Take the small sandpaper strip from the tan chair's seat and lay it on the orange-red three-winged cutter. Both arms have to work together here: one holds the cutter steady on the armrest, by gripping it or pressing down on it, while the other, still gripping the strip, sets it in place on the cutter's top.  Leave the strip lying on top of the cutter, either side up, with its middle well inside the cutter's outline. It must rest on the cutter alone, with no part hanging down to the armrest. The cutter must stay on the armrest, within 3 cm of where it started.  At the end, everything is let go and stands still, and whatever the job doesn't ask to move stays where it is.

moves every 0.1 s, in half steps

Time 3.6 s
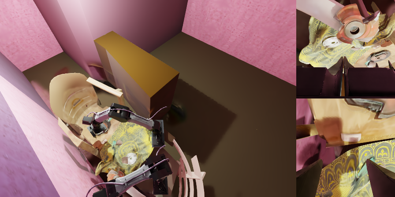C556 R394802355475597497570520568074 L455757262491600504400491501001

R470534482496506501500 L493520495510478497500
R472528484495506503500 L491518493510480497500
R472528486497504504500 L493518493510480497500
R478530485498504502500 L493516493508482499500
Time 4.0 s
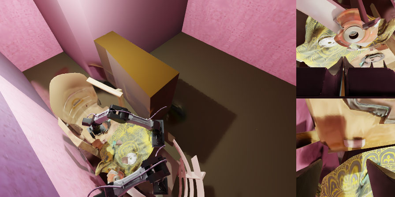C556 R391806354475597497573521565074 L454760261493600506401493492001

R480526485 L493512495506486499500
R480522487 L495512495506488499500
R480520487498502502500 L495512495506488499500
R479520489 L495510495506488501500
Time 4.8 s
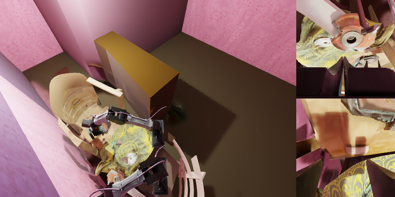C556 R389811353475597497574521564074 L453762260494599508401495484001

R491506489
R491506489
R491506489
R493506489
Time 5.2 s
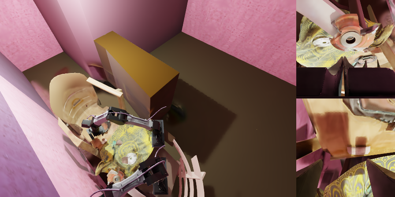C556 R389811352475597496574522564074 L453762260493599509402495483001

R495504493
R496502497
hold
hold
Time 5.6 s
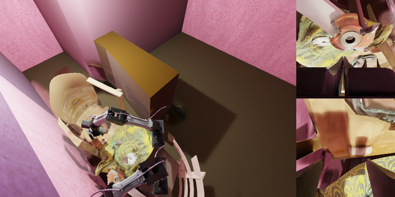C556 R388812352475597496574522564074 L453762260493599510402495482001

hold
R504516501498500498500 L498524500505492505500
R510534499499500494500 L498548498513484510500
R512532500499500494500 L504542503513486506500
R518536501499500492500 L505538507515486506500
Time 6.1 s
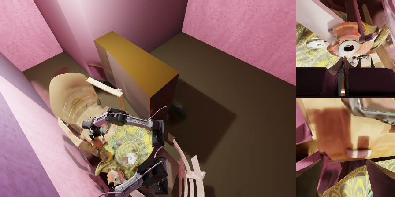C556 R389816351477597496574521564074 L453769259487598513404491475001

R516530500499500492500 L497532506513486510500
R514528500501500494500 L499534504513484508500
R516526500501500494500 L503530506513486506500
R514520500 L501518506510492503500
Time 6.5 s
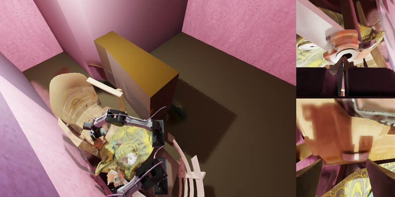C556 R391820351479598495574519564074 L453775259481597516406488467001

R514518500499498494500 L499514506510494503500
R514518500499498494500 L495514503507494505500
R516518500499500494500 L499516504507494505500
R516516500501500494500 L501516506508494503500
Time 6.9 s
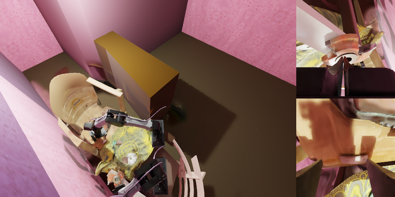C556 R392823351481598495575518564074 L453778259478596519408486463001

R516514500501500494500 L499514504508494503500
R516514500501500494500 L499512504506494503500
R516512500 L499506504
R514508500 L499502504
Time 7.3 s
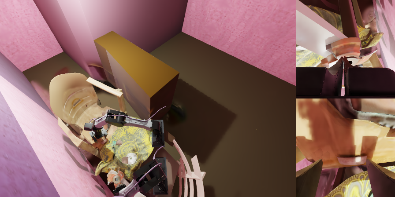C556 R392824351481598495575517564074 L453780259476595520409486460001

R512506500
R512506500
R512506500
R510506499
R510506499
R510506499
R510504499
R508504501
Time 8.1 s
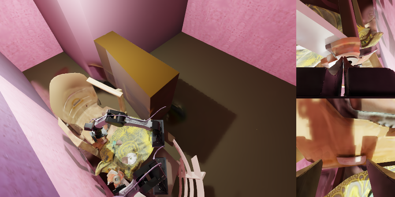C556 R393824351482598495575517564074 L453780260476595521410486460001

R506504501
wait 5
R504506501500500498500
R510514499
R512518500499500496500
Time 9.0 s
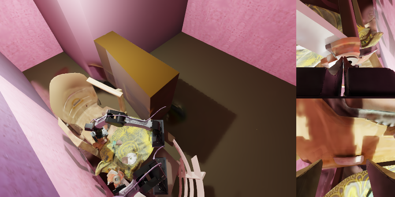C556 R395826351484599495575515564074 L453780260476595521410486460001

R514520500
R510520499499500496500
R510518499
R504512501
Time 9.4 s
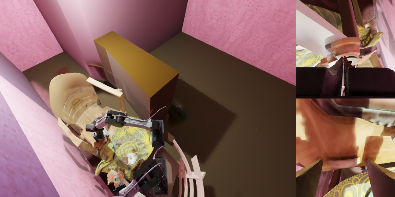C556 R397828351487599495576514564074 L453780260476595521410486460001

R502510500
R504510501500500498469
R502508500500500498469
R502508502500500498482
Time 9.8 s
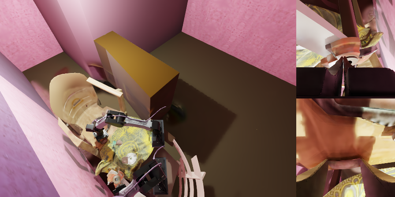C556 R397828351487599494576514564054 L453780260476595521410486460001

R500508502500500500490
R500508502500500500490
R502508502500500500490
R486482502501500504490
R471458504501500510490
R461444505502500514490
R453430505501500518490
R457402504502500516490
R461372505502500516490
